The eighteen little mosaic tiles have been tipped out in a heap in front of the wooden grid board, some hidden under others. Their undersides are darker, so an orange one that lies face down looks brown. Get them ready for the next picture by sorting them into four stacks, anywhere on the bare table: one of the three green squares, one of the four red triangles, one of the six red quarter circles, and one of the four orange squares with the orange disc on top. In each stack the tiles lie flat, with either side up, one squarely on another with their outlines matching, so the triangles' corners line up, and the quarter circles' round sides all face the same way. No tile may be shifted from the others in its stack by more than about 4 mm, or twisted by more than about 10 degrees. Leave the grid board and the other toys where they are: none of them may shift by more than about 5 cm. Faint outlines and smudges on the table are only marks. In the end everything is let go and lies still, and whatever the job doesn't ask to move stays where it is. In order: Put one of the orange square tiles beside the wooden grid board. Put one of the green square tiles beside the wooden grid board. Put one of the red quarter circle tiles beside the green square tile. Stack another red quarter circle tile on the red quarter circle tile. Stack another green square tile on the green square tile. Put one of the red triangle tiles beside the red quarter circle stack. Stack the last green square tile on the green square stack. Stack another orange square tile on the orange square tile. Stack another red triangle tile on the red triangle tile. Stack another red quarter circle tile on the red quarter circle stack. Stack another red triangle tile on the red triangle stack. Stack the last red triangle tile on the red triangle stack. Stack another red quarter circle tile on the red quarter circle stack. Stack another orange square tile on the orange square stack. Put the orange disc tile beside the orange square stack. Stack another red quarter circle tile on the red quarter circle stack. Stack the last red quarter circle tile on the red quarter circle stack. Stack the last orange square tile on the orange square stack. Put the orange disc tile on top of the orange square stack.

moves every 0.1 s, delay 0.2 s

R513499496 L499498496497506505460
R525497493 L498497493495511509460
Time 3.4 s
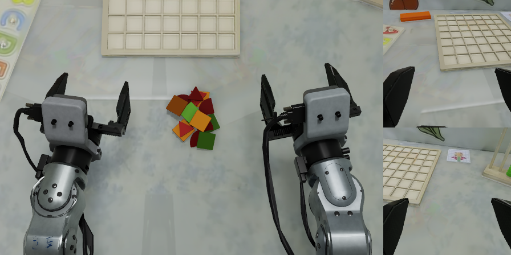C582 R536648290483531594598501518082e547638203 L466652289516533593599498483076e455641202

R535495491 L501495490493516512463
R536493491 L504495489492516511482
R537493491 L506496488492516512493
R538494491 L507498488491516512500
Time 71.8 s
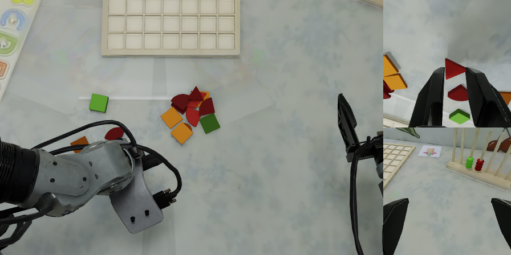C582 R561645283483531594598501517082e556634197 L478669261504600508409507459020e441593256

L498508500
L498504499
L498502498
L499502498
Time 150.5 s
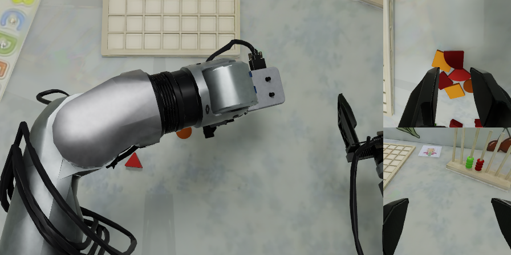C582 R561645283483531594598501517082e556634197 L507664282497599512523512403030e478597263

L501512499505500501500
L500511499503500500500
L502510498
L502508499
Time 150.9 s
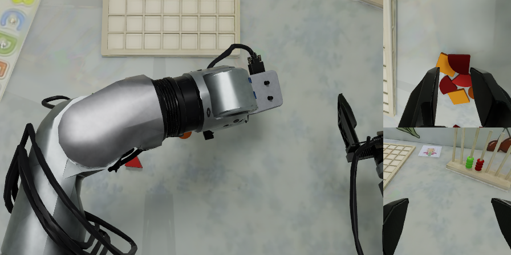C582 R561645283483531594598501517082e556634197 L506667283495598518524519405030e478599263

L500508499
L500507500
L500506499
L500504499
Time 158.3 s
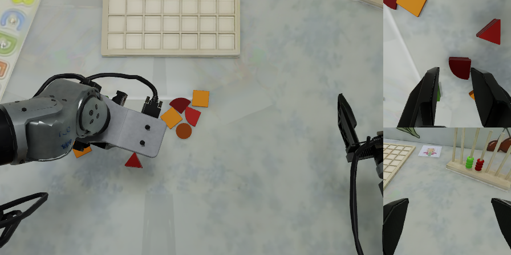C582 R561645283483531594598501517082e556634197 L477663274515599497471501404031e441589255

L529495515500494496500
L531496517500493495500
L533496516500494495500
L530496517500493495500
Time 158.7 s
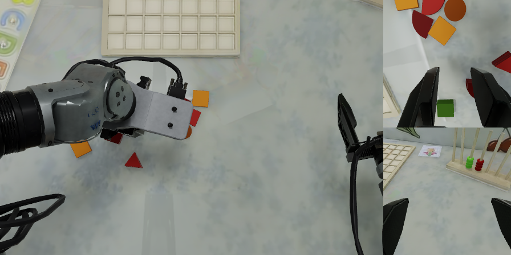C582 R561645283483531594598501517082e556634197 L487662277519598497475501403031e446590259

L527496515500494496500
L525496514500494496500
L519496512500495496500
L516496510500495496500e507508502
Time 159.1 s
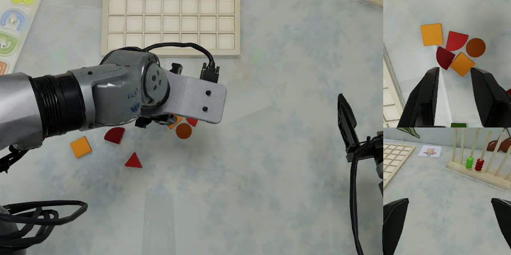C582 R561645283483531594598501517082e556634197 L497662282523597498482502402031e454593262

L513497508500495496500
L512496508501495496500
L510495508501496496500
L507499506501498497500
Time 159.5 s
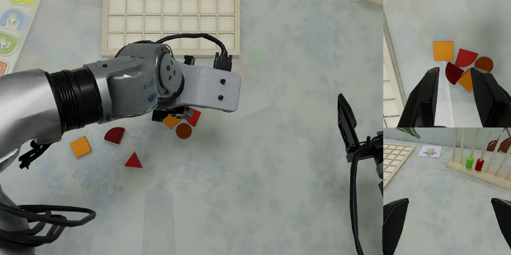C582 R561645283483531594598501517082e556634197 L501662284527596498487501401031e456595263

L506502504
L506504504
L504502504
L502500504
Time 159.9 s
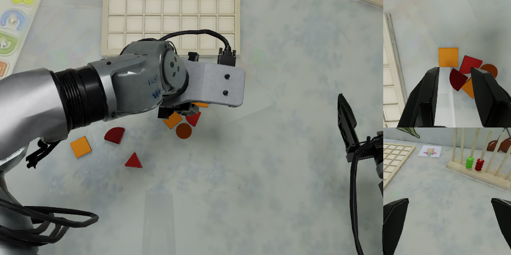C582 R561645283483531594598501517082e556634197 L503664284529596498488501401031e457597263

L501499503
L501499503
L501498503
L501498503
L501498502
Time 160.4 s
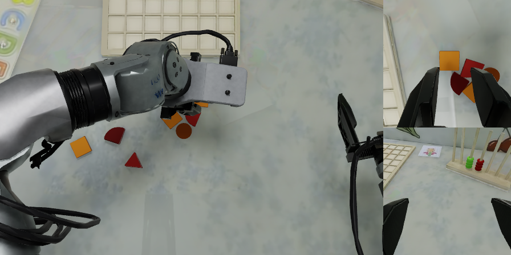C582 R561645283483531594598501517082e556634197 L503664285529596498488502401031e458597263

L501498502
L501498501
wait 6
L502506501500499509500
L504511502500498517500
L501510503500498515500
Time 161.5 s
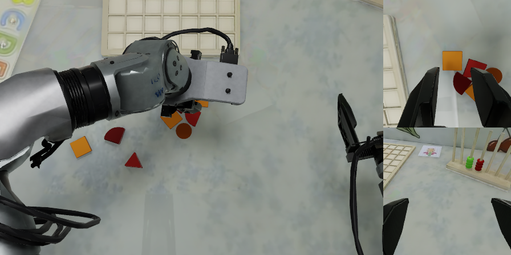C582 R561645283483531594598501517082e556634197 L505664285525597500487503401031e461597264

L495510504500496515500
L495509504500497514500
L499510503501498516500
L495506506502497511500
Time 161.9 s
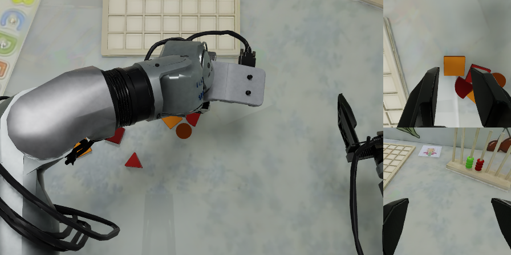C582 R561645283483531594598501517082e556634197 L507667285510599499488501401031e470598264

L493506506502497506500
L493507505501498503500
L496508502
L497509500
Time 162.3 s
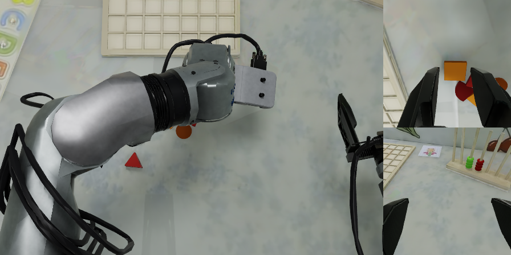C582 R561645283483531594598501517082e556634197 L506668286502600501490501400031e476599263

L496508500
L497507500
L497505500
L497504499
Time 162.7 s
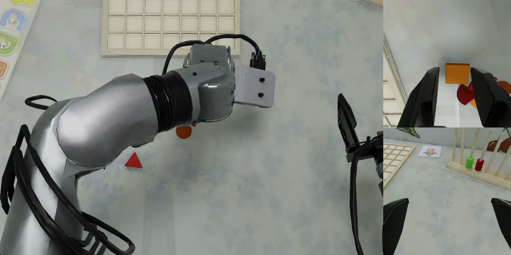C582 R561645283483531594598501517082e556634197 L506670287502600501490502400031e477600263

L496503499
L496503499
L496503499
L497503499
L498502499
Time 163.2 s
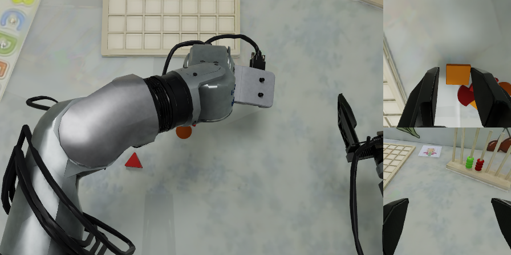C582 R561645283483531594598501517082e556634197 L506671287501600501490501400031e477601263

hold
hold
hold
L500500500500500500484
L500500500500500500484
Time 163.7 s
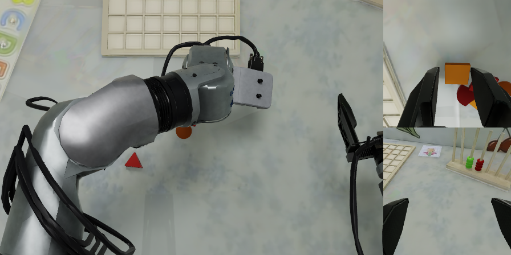C582 R561645283483531594598501517082e556634197 L505671286501600501490501400031e477601263

L500500500500500500491
L500500500500500500492
L500500500500500500492
L500500500500500500492
L500493500
L499485500
L495483497500509500490
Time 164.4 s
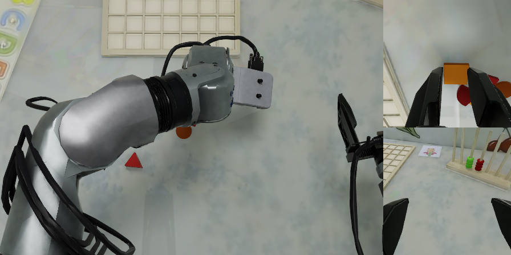C582 R561645283483531594598501517082e556634197 L505670287500600502490502400024e475599263

L492485494500517499490
L481490487500523499490
L472492484501525500490
L467495479501524500490
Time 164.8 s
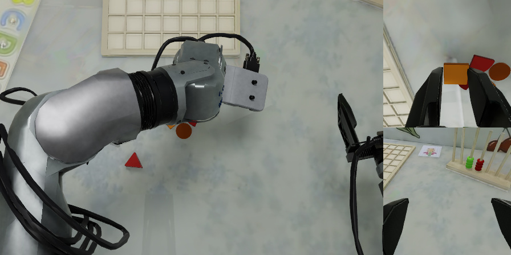C582 R561645283483531594598501517082e556634197 L499666285500600501474502404024e468594264

L467496478501523500490
L471497480500519500490
L471497481500518500490
L469498481500518500490
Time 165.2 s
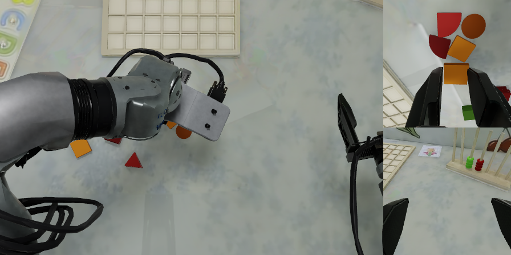C582 R561645283483531594598501517082e556634197 L487664279500600502452502412024e455589262

L466498481501518500490e465492484
L466499480501519500490e466493481
L466499480501520500490
L470500480499519500490
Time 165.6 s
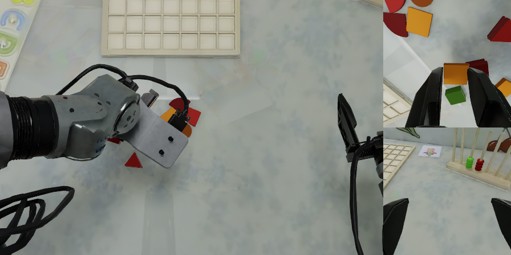C582 R561645283483531594598501517082e556634197 L474663274501600504437504422024e444585256

L474501482499519500490
L478502484499517501490
L480501486499516501490e480505480
L484501488499513501490e481507481
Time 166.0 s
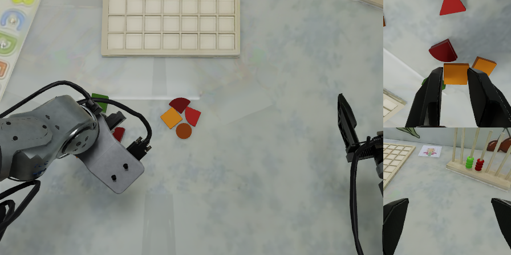C582 R561645283483531594598501517082e556634197 L465663269502600504424504435024e436584250

L488500492500514500490
L494499495501516500490
L493500494500516501490
L494501495500512501490
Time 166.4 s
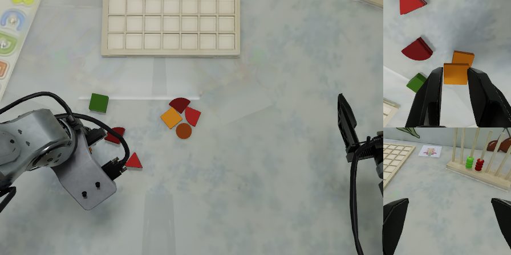C582 R561645283483531594598501517082e556634197 L460663265502600504414504449024e430585244

L496504498500506500490e495507495
L499507500e496510498
L500507503
L502503505
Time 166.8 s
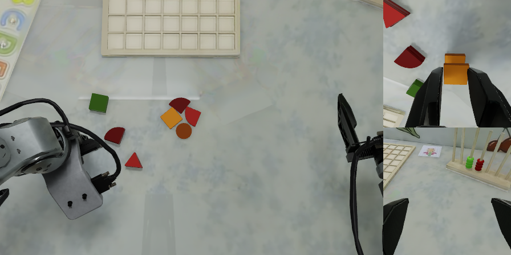C582 R561645283483531594598501517082e556634197 L459665264502600503411503455024e429585243

L501502502
hold
hold
L502501499
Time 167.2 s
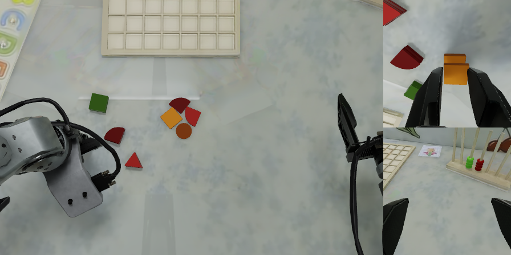C582 R561645283483531594598501517082e556634197 L458665265501600504410503456024e429587243

L502501499
hold
hold
hold
L500503500
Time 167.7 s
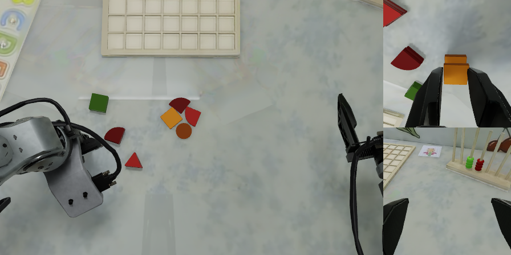C582 R561645283483531594598501517082e556634197 L459665265502600504410503457024e429587243

L500506500499500501490
L499508501498500501490
L499506502
L499505501
L500505500
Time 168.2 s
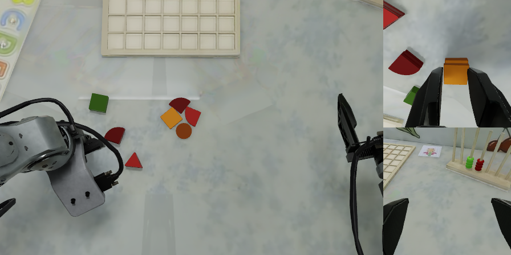C582 R561645283483531594598501517082e556634197 L459668265501600502410502457024e430588245

L500503500
hold
hold
hold
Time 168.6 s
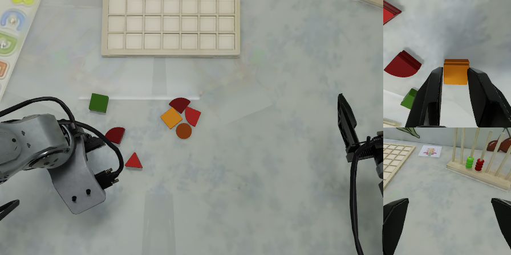C582 R561645283483531594598501517082e556634197 L459669265501600502410502457024e431589246

L500500500500499500514
L500500500500499500508
L500500500500500500505
hold
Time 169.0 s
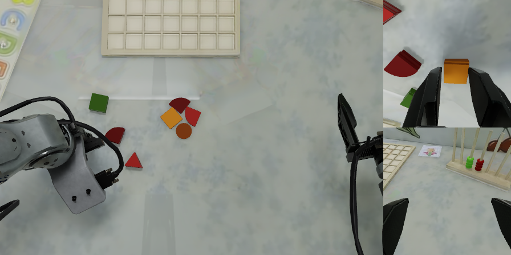C582 R561645283483531594598501517082e556634197 L459669266501600502410502456032e431589246

hold
hold
L500493500
L500486500
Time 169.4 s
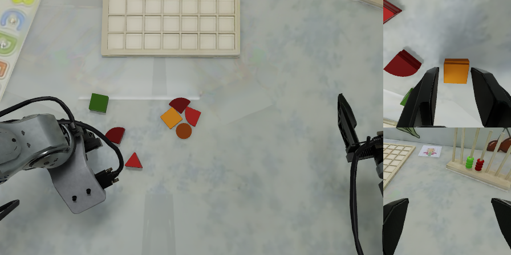C582 R561645283483531594598501517082e556634197 L459669266501600502410502456032e430588245

L507484502500505500500
L517488500499512500500
L530492503499514501500
L538493506499514501500
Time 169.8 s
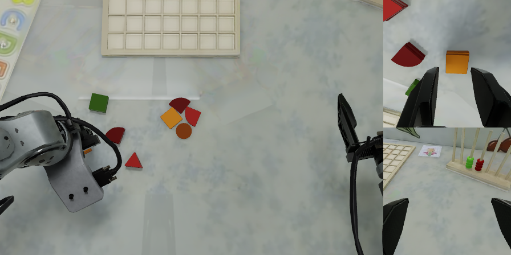C582 R561645283483531594598501517082e556634197 L462664267501600502407502463032e432587247

L536494507500511500500
L536494509500509500500
L537495511501508500500
L542496511501509500500e528508520
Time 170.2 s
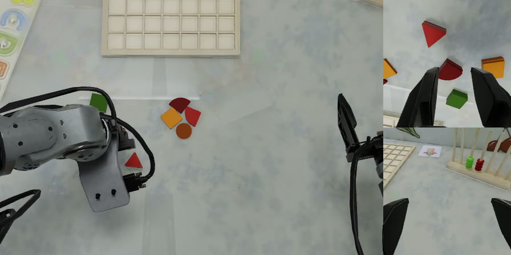C582 R561645283483531594598501517082e556634197 L473663267500600500403500477032e439588254

L528496510501505500500e518507512
L527496509501505500500
L526496509501506500500
L529497507501508500500
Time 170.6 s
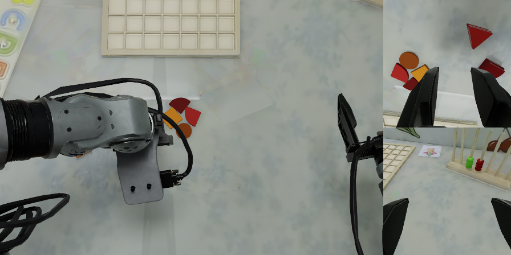C582 R561645283483531594598501517082e556634197 L486663270500600500401500488032e449590260

L523497508501505500500
L515497506501503500500
L512497506500504500500
L512497505500506500500
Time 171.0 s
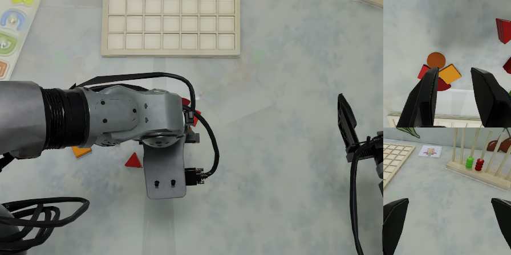C582 R561645283483531594598501517082e556634197 L493663271499600500400499495032e454591262

L513497505500508500500
L511496505501507500500
L508496505501505500500
L505499505
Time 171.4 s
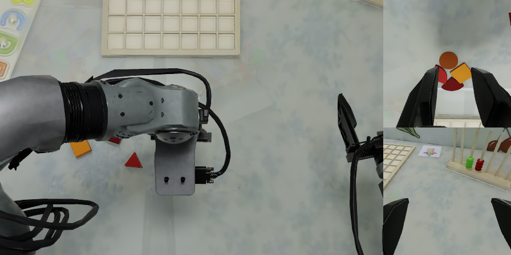C582 R561645283483531594598501517082e556634197 L497663271499600499400499503032e458592263

L503502506
L502505505
L501504504
L501501504
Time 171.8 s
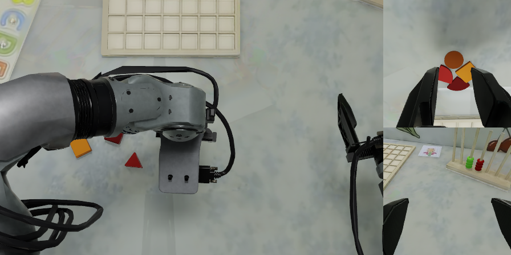C582 R561645283483531594598501517082e556634197 L498664272498600499400498505032e459592263

L500499503
L500499503
L501499502
L501499502
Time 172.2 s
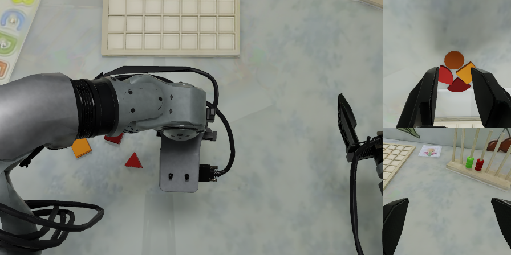C582 R561645283483531594598501517082e556634197 L498665272498600500400498505032e460593264

L501499502
L501499502
L501499502
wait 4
L500505501501498499500
L500509501501497499500
L500512500501496500500
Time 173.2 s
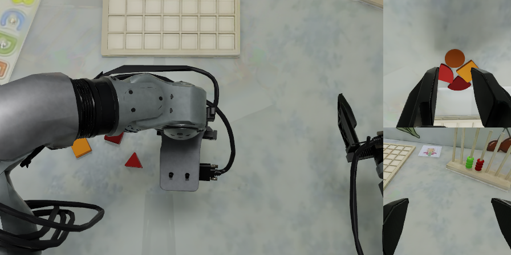C582 R561645283483531594598501517082e556634197 L498665273499600500400499505032e460593264

L499512499501496501500
L498511500
L498511500
L498509499
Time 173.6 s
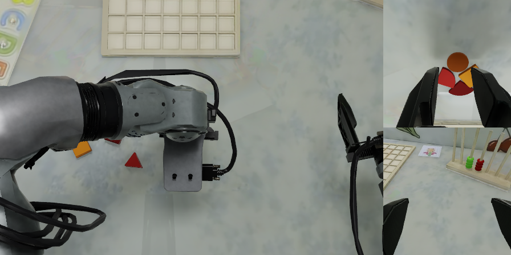C582 R561645283483531594598501517082e556634197 L499668273499600502400499501032e460595264

L498508499
L497507499
L498506499
L498504499
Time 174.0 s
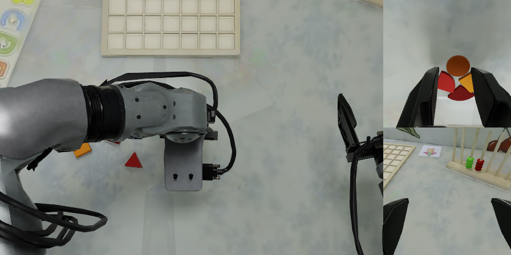C582 R561645283483531594598501517082e556634197 L498670273499600502400499501032e461597264

L498503499
L498502498
L498502498
L499502498
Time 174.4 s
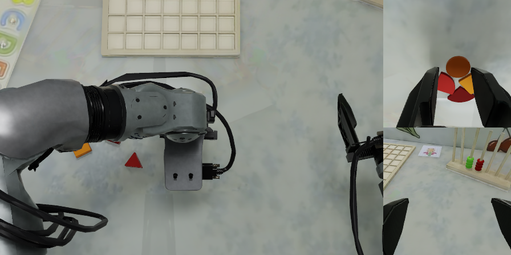C582 R561645283483531594598501517082e556634197 L498671273499600502400499500032e461597264

L499501499
hold
hold
hold
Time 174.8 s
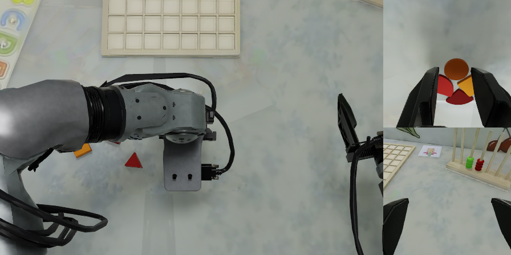C582 R561645283483531594598501517082e556634197 L498671273499600502400499500032e461597264

L500500500500500500483
L500500500500500500483
L500500500500500500490
L500500500500500500492
L500500500500500500492
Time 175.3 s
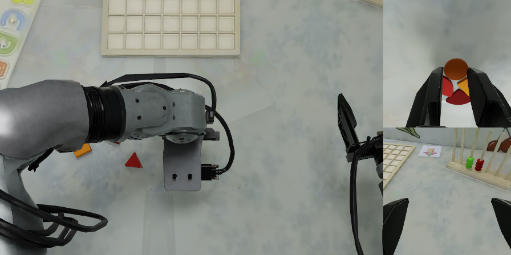C582 R561645283483531594598501517082e556634197 L498671273499600502400499500023e461597264

L500500500500500500492
L500492500
L500485500
L494479496
L489478491
L478483484
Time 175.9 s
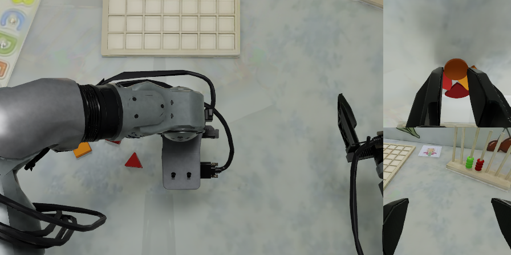C582 R561645283483531594598501517082e556634197 L496667273499600503400499500023e457594263

L471487479
L473493481
L473496480
L471499480501503501490
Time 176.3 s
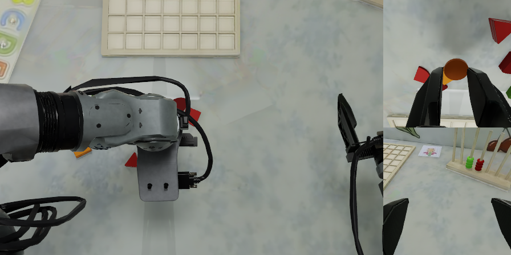C582 R561645283483531594598501517082e556634197 L488663268498600502400499498023e449590260

L466499479
L467503478
L469505479
L473506481
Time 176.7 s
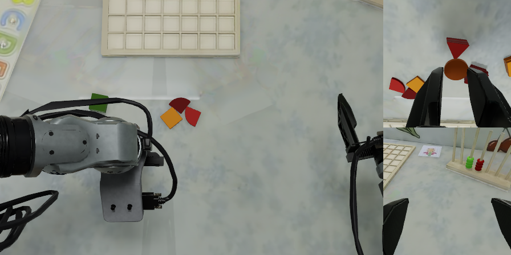C582 R561645283483531594598501517082e556634197 L476662262498600503400498498023e440588255

L483505485
L488509487e490507491
L490511489e492509493
L490511491
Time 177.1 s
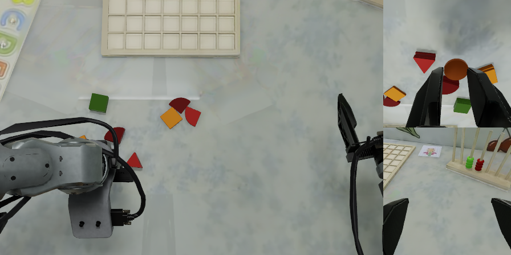C582 R561645283483531594598501517082e556634197 L469664258498600504400498499023e434588249

L493507495
L496508495
L497509496
L498511498
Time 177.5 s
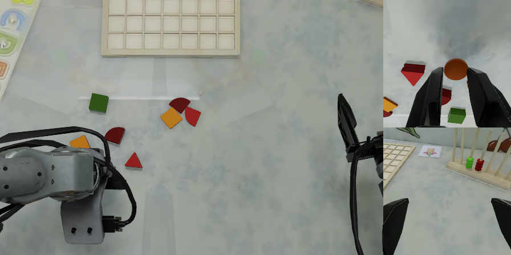C582 R561645283483531594598501517082e556634197 L466667256498600504400498500023e432590248

L498510499
L499510498
L499508498
L499505498
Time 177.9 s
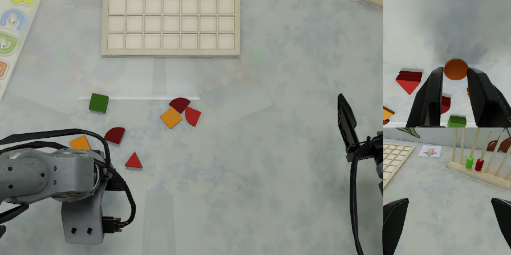C582 R561645283483531594598501517082e556634197 L466670256498600503400498501023e432591248

L498503498
L499502497
L499502497
L499502496
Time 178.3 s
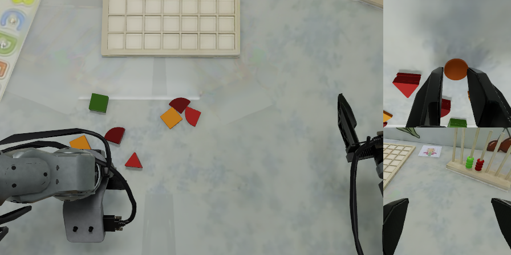C582 R561645283483531594598501517082e556634197 L466671257498600504400498500023e433592249

L499502496
L499501497
L500501498
hold
hold
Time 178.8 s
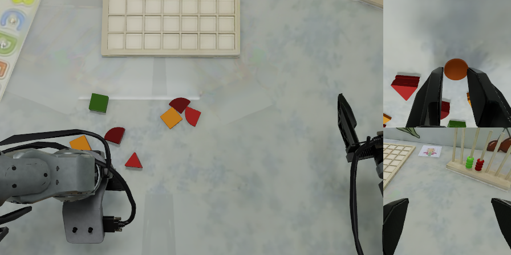C582 R561645283483531594598501517082e556634197 L466671256498600503400498501023e433592249

L500500499500500501514
L500500499500500501508
L501500499500500500505
L503500499
L502500499
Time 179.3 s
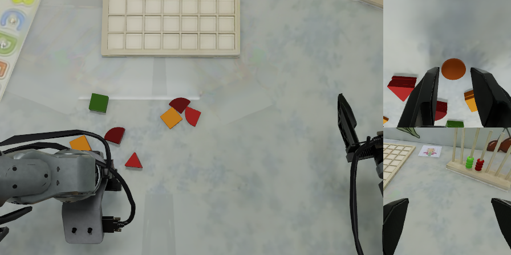C582 R561645283483531594598501517082e556634197 L465671256496600503400496500031e433592249

hold
L500493500
L500486500
L503483502500492500500
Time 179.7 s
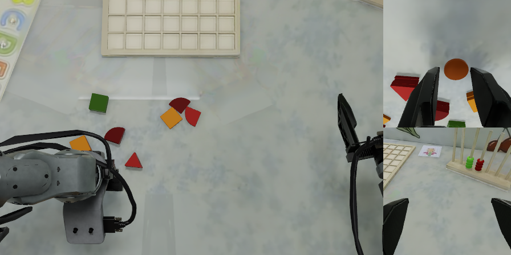C582 R561645283483531594598501517082e556634197 L466671256497600503400497500031e433592249

L506486503499484500500
L513488508499478499500
L518489513500476499500
L525490517500476499500
